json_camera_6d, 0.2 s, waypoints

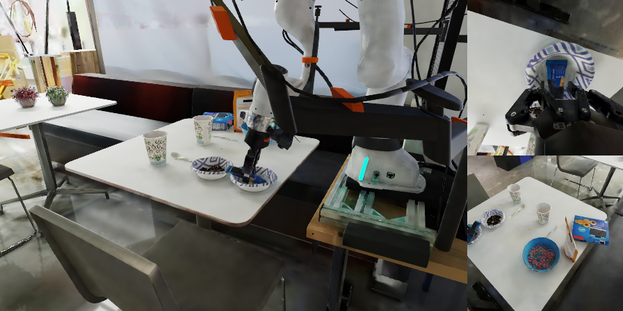R 47 66 986, -19 88 43, -28 37 -89, 64. Camera 464, 0 -93 -38
{"arm": {"position": [0.047, 0.066, 0.986], "rotation": [0.940, 0.292, -0.176, -0.279, 0.366, -0.888], "gripper": 0.064}}

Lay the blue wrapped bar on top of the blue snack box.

{"arm": {"position": [0.047, 0.066, 0.986], "rotation": [0.940, 0.292, -0.174, -0.278, 0.367, -0.888], "gripper": 0.023}}
